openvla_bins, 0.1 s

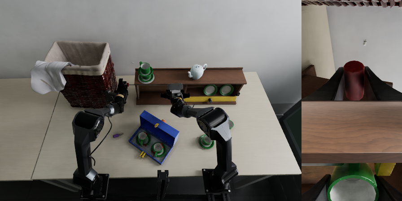R 140 -69 1086, 3 -54 84, 100 1 -3, 51. L -157 -94 1085, 6 -62 78, -2 -78 -62, 23. Camera 998, -3 -55 -83

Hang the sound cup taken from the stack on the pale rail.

119 128 128 128 128 128 104 128 128 128 127 128 128 31
